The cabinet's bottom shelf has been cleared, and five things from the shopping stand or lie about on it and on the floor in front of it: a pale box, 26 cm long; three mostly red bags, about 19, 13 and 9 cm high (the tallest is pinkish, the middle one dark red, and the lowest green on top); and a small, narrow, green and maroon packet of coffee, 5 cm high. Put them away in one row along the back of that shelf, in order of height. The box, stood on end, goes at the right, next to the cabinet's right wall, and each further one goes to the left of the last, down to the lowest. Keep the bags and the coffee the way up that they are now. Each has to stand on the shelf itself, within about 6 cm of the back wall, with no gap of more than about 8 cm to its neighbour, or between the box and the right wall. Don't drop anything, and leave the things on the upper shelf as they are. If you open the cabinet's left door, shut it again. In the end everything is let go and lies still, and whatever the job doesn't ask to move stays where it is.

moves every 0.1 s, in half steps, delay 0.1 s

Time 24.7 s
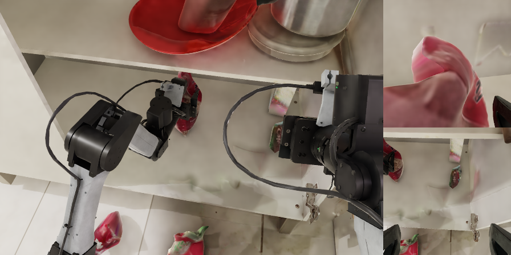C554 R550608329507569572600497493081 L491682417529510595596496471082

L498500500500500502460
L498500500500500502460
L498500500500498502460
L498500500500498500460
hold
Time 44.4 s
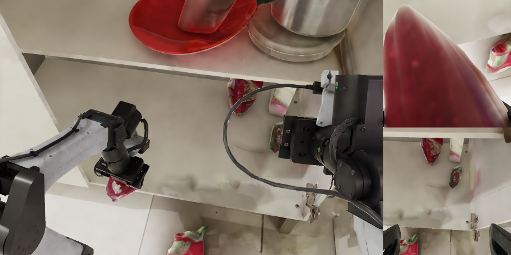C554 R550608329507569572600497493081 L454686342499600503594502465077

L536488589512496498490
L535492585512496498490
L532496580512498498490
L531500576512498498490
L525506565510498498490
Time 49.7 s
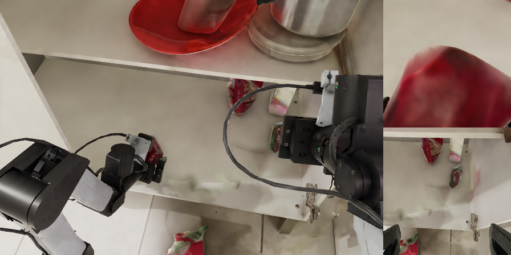C554 R550608329507569572600497493081 L466699367527552581595499469098

L502496502
L502496502
L500496502
L500496502
L500496502
L500496502
L500496502
L500496502
L500496502
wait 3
L500498500502502500460
L500498500502500500460
L500500500500500500460
L500500500500500500460
L500500500502500500460
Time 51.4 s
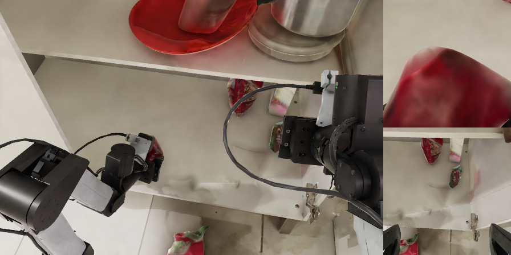C554 R550608329507569572600497493081 L466698367527552581595499469078

L500500500502500500460
hold
hold
hold
hold
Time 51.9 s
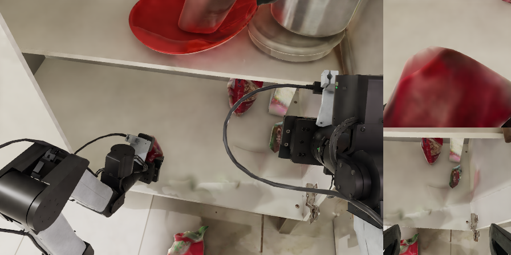C554 R550608329507569572600497493081 L466698367527551581595499469078

hold
hold
hold
L500476500
L500452500
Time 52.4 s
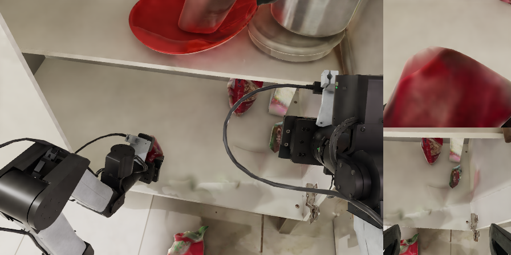C554 R550608329507569572600497493081 L466698367527551581595499469078

L506426511
L515406530508500497490
L539400558515500493490
L555402574517502493490
L564426578513504494490
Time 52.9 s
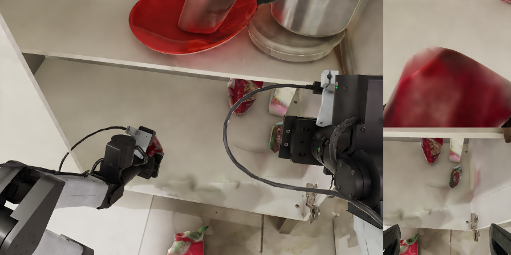C554 R550608329507569572600497493081 L467691368527556579595499468077

L562454575508504497490
L559472573
L561474573504502497490
L562470577506502497490
L562468578508502497490
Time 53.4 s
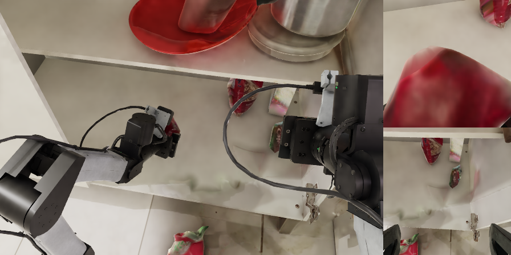C554 R550608329507569572600497493081 L479687381530555578594499465077

L562472577508502497490
L562476577506502497490
L562478577506502497490
L560476577508502497490
L560474577510504496490
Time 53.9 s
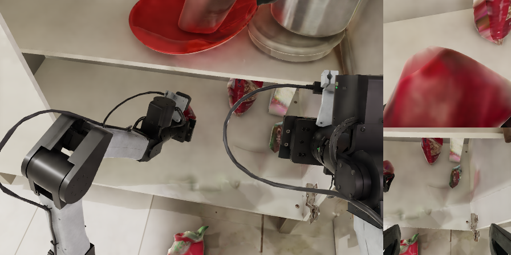C554 R550608329507569572600497493081 L491688395532554578593499462077

L558476577508504497490
L556476580508504497490
L557476581507504495490
L551474583507504495490
L545474586508506497490
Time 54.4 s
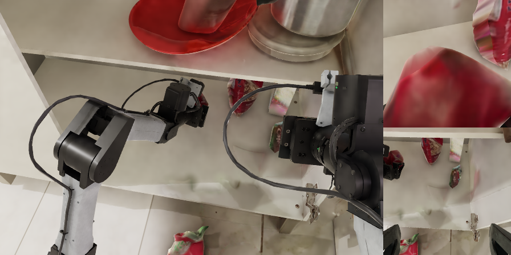C554 R550608329507569572600497493081 L500690410533553578592499462077

L535474585508504497490
L527472587508504497490
L520472582508502497490
L510470583508502497490
L505476578508500499490
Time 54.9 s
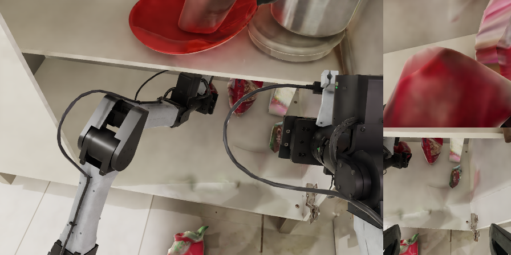C554 R550608329507569572600497493081 L508693424535553577592498460077

L504480568508500499490
L502480548508502499490
L502486532508502499490
L501488526508502499490
L501488526508502499490
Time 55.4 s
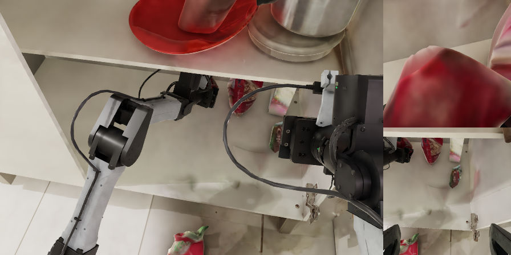C554 R550608329507569572600497493081 L508696431534554577592498461077

L501482526510502496490
L500476524510502496490
L498482523508502497490
L498486521508502497490
L498492521506502499490
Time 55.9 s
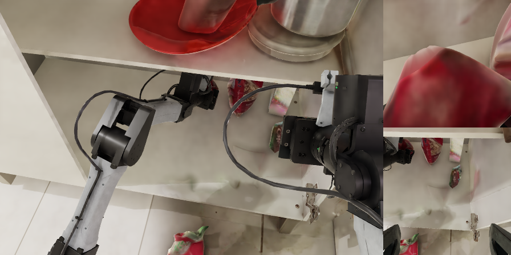C554 R550608329507569572600497493081 L509699432534553578592498461077

L497492519
L495490517
L495490515
L495490515
L495490515
L495490515
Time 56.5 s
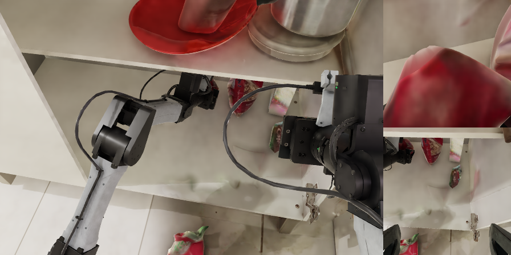C554 R550608329507569572600497493081 L509699433535552578592498460077

L494492513
L496492511
L499492506
L503492504
L504492501
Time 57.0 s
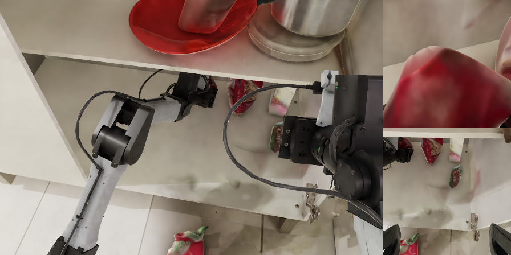C554 R550608329507569572600497493081 L508699434535551579592499460077

L504492499
L504492499
L502492500
L502492500
L502492500
L502494500
L502494500
L502494500
L502494500
L502494500
L502494500
L502494500
L502494500
L500494500
L500494500
L500494502502498500522
L500494500502500498522
L500496502502498500519
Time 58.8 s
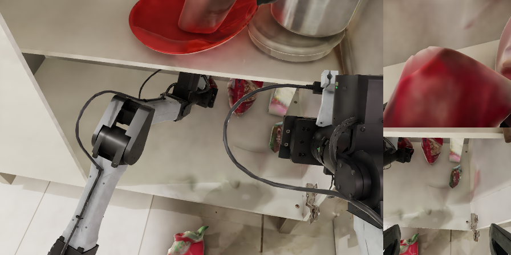C554 R550608329507569572600497493081 L508698435535550579592499460088

L497506496
L497506496
L495506497
L486494476
L476480453
L466470435
L464466431
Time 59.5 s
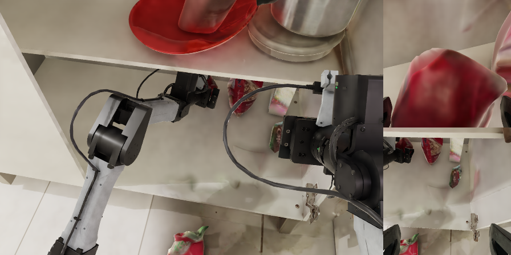C554 R550608329507569572600497493081 L507694431535549579592499460098

L459476428496496501500
L457488426494494501500
L462504419490490504500
L467514416490488504500
L478524410490486502500
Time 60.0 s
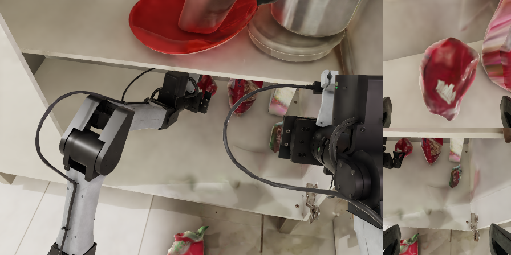C554 R550608329507569572600497493081 L499685418534549580593499462098

L488530405490488502500
L490538404489486504500
L488540407489486504500
L488540407490484504500
L488542407490484502500
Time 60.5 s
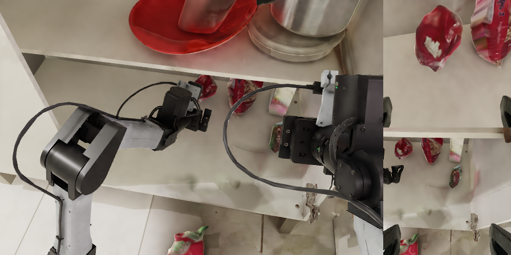C554 R550608329507569572600497493081 L498685400529552580594499467098

L488544407490484502500
L486546409490484504500
L484546409490482504500
L482546410492482503500
L480546410492482501500
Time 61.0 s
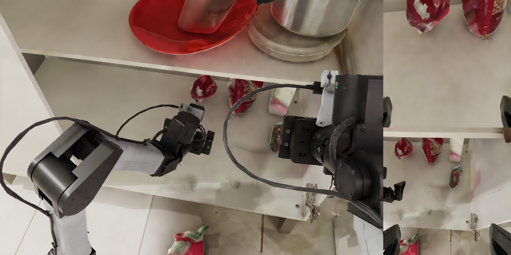C554 R550608329507569572600497493081 L499689382524555580596499472098

L478548410492482501500
L478546410492482501500
L478546410494482503500
L476546411494484503500
L472550409494482503500
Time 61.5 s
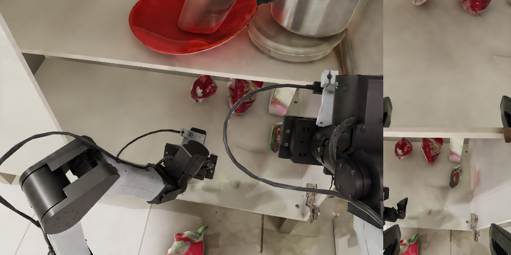C554 R550608329507569572600497493081 L500693364520557580597498477098

L468552410492482503500
L469552412494482503500
L467552414496484501500
L467552414496484501500
L463556417496484503500
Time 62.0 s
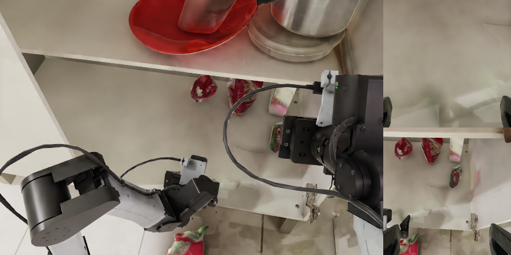C554 R550608329507569572600497493081 L500700346518559578598497480098

L464556421496486501500
L461564426496486503500
L457576426495486507500
L455584429495488509500
L454584431495488507500
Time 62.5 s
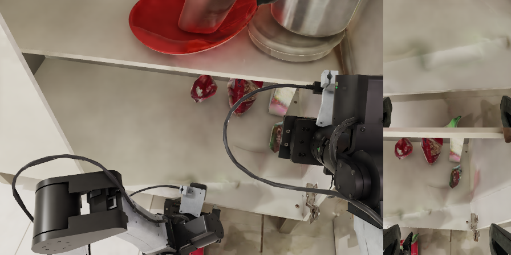C554 R550608329507569572600497493081 L501707330518561577598493482098

L450584436497488507500
L449584438497488509500
L447582442499488508500
L454576447501490506500
L464552468502490502500
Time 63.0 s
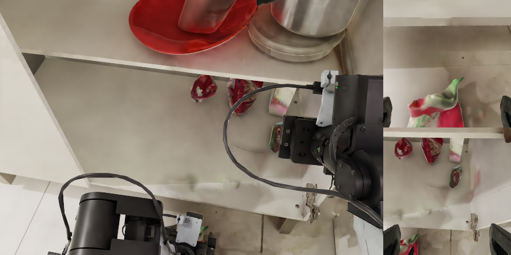C554 R550608329507569572600497493081 L498720315516565574598494483098

L471544475502490500500
L472540477504492501500
L469544475505494505500
L466540481505494507500
L470534489506496509500
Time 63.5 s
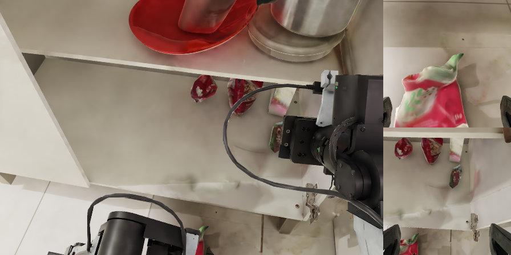C554 R550608329507569572600497493081 L497728308516566573599492485098

L470528491508500511500
L468526493508502513500
L467526496509504515500
L467526498509504515500
L467526498511504514500
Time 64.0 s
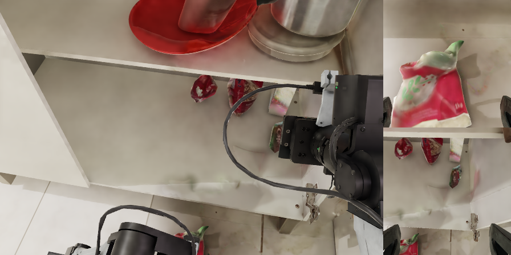C554 R550608329507569572600497493081 L497731304517567573598493484098

L469524499511502514500
L470518503508502513500
L471512507508500511500
L469512509508500511500
L469512509508500511500
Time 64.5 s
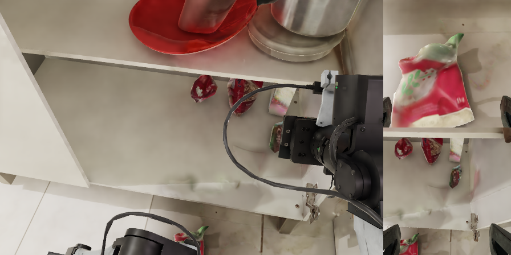C554 R550608329507569572600497493081 L496733303516567573598495482098

L469512509508500511500
L473508509508500509500
L479504506505500505500
L483502505505500505500
L487502504
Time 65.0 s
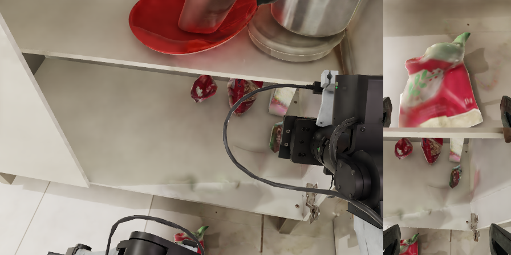C554 R550608329507569572600497493081 L494734303515565575598499482098

L492502503
L496500501
hold
hold
hold
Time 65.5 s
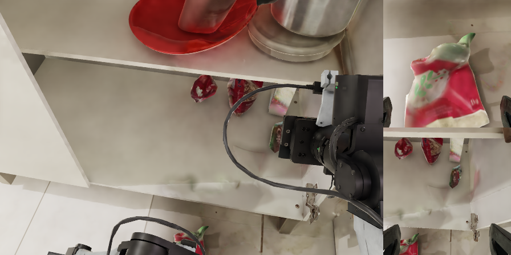C554 R550608329507569572600497493081 L493734304514564575598500482098

L508504523
L516508544498498500500
L517520562
L511528563499502508500
L503526542500506512500
L501530528498508514500
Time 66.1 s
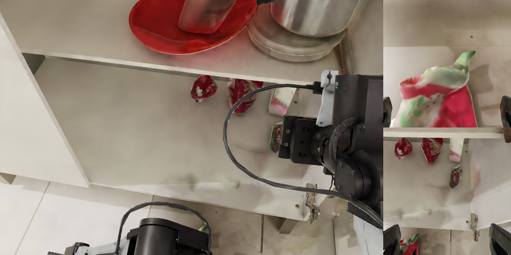C554 R550608329507569572600497493081 L496737313514564576599496485098

L505532519497506509500
L507534519497504507500
L513530518
L513522514
L510520510
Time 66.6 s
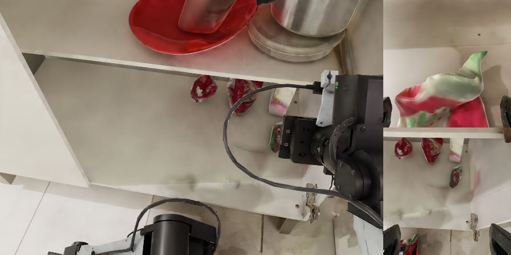C554 R550608329507569572600497493081 L496742316513564576599500484098

L508520509
L508524509
L506526509
L506526509
L503522508
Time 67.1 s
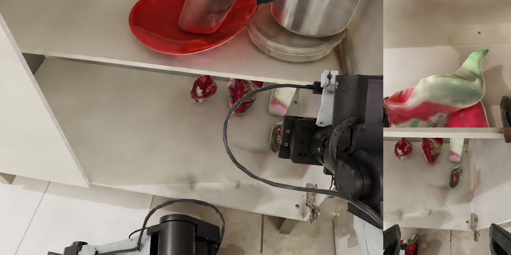C554 R550608329507569572600497493081 L497745317514563576599499483098

L501516506
L501512506
L501510506
L501510504
L501510504
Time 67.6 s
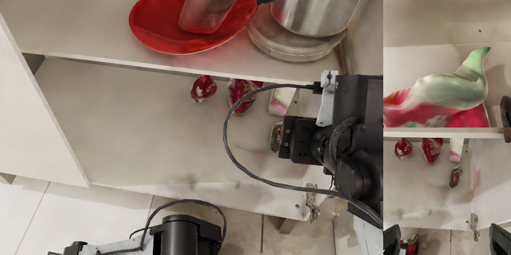C554 R550608329507569572600497493081 L497746318513564576599499483098

L501506504
L500504502
hold
hold
hold
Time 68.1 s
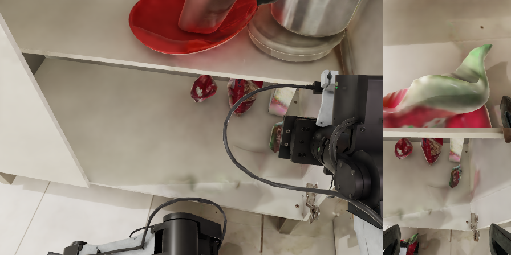C554 R550608329507569572600497493081 L497747318513565575598501482098

hold
L502498502500500498460
L502498502500500498460
L502498500500500498460
L500498500500500498460
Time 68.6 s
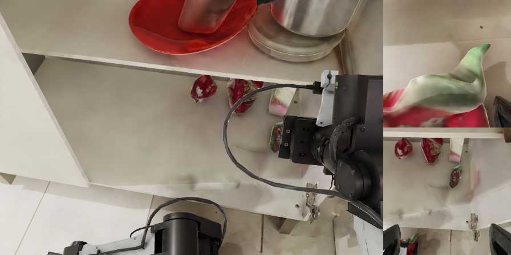C554 R550608329507569572600497493081 L497747318513565575598501482085

L500498500500500498460
L500498500500500498460
hold
hold
hold
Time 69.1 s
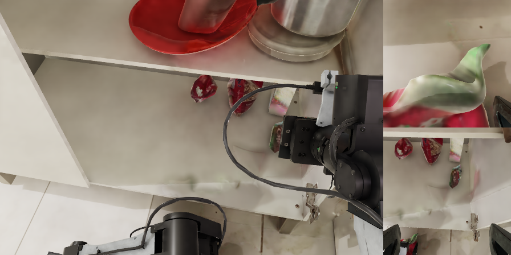C554 R550608329507569572600497493081 L497747318513565575598501482085

hold
L502476500
L500454502
L504416499500502498490
L510382500501502494490
L519358503504504489490
L517352503504508487490
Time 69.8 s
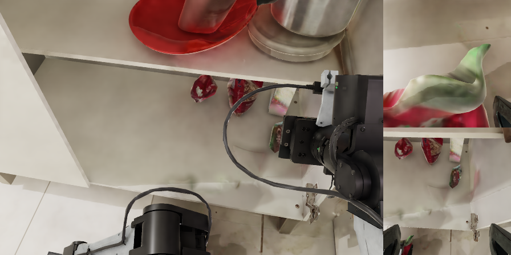C554 R550608329507569572600497493081 L492737317511569571598505480085

L506354511504512489490
L497358519503514493490
L494364536503514495490
L496366547503514495490
L499384573505508495490
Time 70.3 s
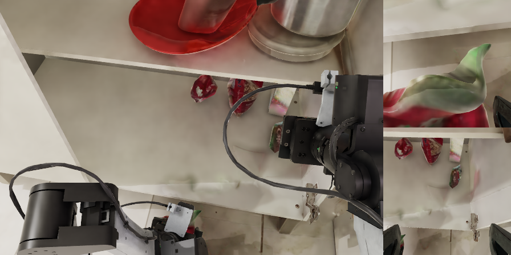C554 R550608329507569572600497493081 L490711320516571568597500476085

L500402591505504495490
L504428595506502497490
L514436593508504497490
L528434589509504492490
L528436593510502490490
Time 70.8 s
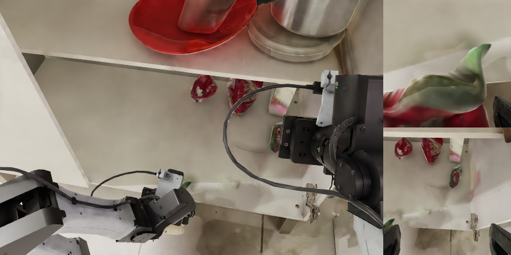C554 R550608329507569572600497493081 L483701336512573567598501481085

L527440597511500492490
L521448596511500494490
L519450598511500494490
L518450602513500494490
L518448602513500494490
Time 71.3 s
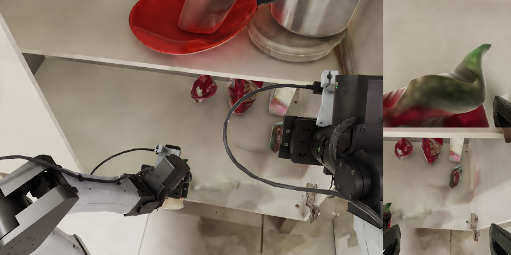C554 R550608329507569572600497493081 L481699352508573568599501487085

L516448605513500494490
L515448607513500494490
L515448607515500493490
L515448609515502493490
L513446609515502493490
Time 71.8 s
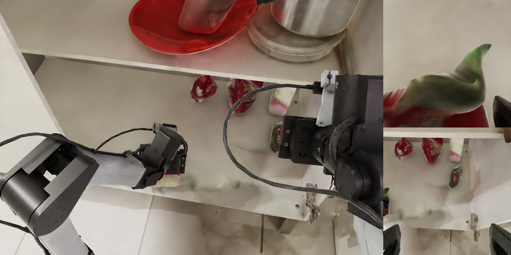C554 R550608329507569572600497493081 L478699369504573568600502492085

L511446610517502493490
L509444612517502493490
L509444612517502493490
L509444612517502495490
L507444612517502495490
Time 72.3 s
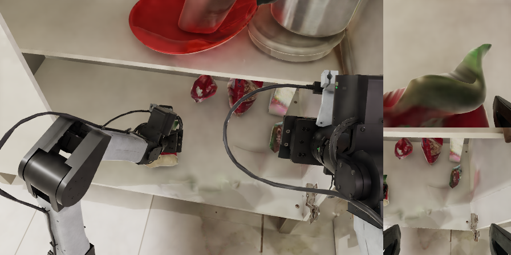C554 R550608329507569572600497493081 L475700386502573569600501496085

L507444612517502495490
L505442611515502495490
L503442611515502495490
L503438613517502495490
L505436611517502495490
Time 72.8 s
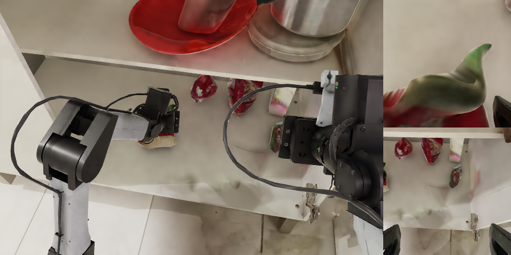C554 R550608329507569572600497493081 L472700404500572570600501499085

L507434610517502495490
L508434614517502495490
L507430612519502495490
L512430614517502495490
L518430615517502495490
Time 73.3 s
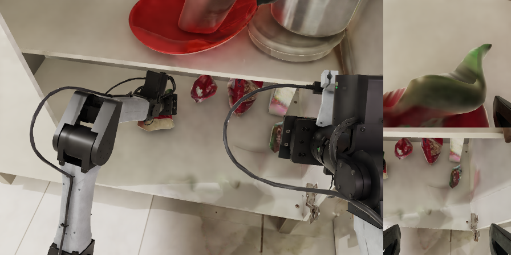C554 R550608329507569572600497493081 L470701422498571570600501502085

L522428592519504495490
L525430587519504495490
L527432587517504495490
L529432598519504495490
L527430597517504495490
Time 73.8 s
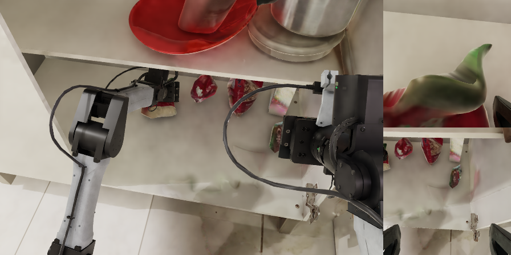C554 R550608329507569572600497493081 L471703436497571570600501503085

L523438585517504495490
L521446574519504495490
L517448552518504497490
L514458534514504498490
L512466524512504498490
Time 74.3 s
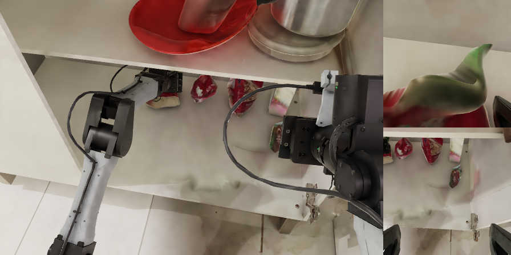C554 R550608329507569572600497493081 L473704447498569572600500503085

L512472522512504498490
L512476520510504498490
L511482516508504499490
L511488516508504497490
L511494514508504497490
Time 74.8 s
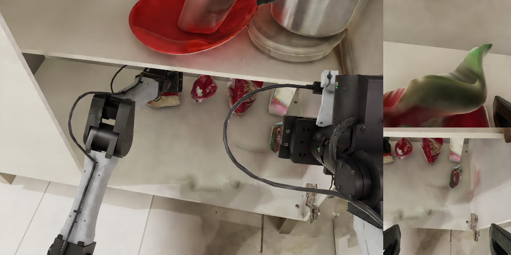C554 R550608329507569572600497493081 L474704449498568574600500502085

L510500512506502497490
L510502508
L512500508
L511502506
L512500508
L511500506
L511500506
